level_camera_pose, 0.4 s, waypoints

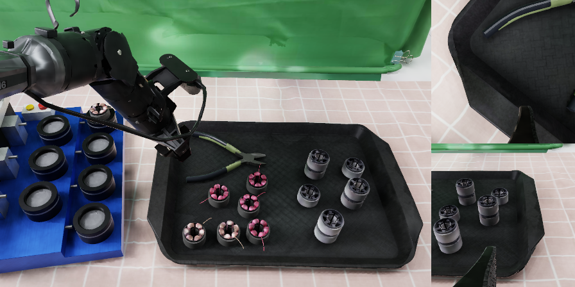R 322 383 158, -2 31 95, 100 0 2, 100. L -57 435 408, 34 91 24, 61 -2 -79, 49. Camera 521, 2 73 68, 100 -2 0
R580596289498531595600500502100 L486609352534591524561498421049

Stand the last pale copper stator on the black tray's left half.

L460602369517591538592499460054
